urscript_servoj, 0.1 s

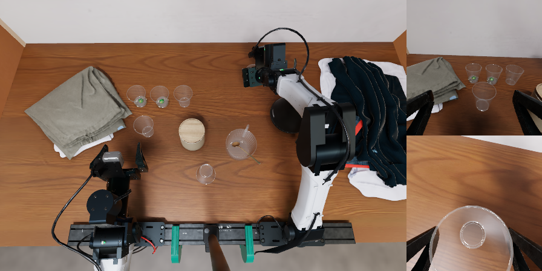R joints 7 130 95 -16 -5 -5, 571 -167 56, 61 16 -77, 24 -97 -1, 81. L joints 3 0 1 -7 0 -1, 240 261 172, 99 5 -11, 6 -100 1, 95. Camera 60 32 786, 33 -1 -94, 0 -100 0
servoj([0.1151, 2.2648, 1.6548, -0.2798, -0.0943, -0.0900]) # right
rq_move(40) # right
servoj([0.0492, -0.0003, 0.0204, -0.1302, -0.0050, -0.0187]) # left
rq_move(1) # left

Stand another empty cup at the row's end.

servoj([0.1153, 2.2646, 1.6519, -0.2856, -0.0950, -0.0892]) # right
rq_move(58) # right
